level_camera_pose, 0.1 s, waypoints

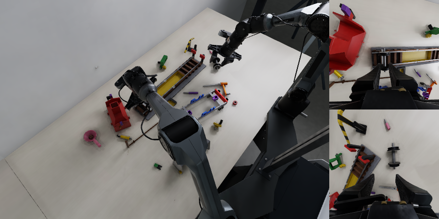R 258 717 713, -28 95 11, 95 29 -14, 57. L -90 700 483, 1 95 30, 65 -24 72, 22. Camera 797, 0 85 52, 100 0 0
R564679428472595511595529486057 L477675371501595530565476572022

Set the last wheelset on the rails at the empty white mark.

R569680433474594521596528494056 L477675371502595530565476573023
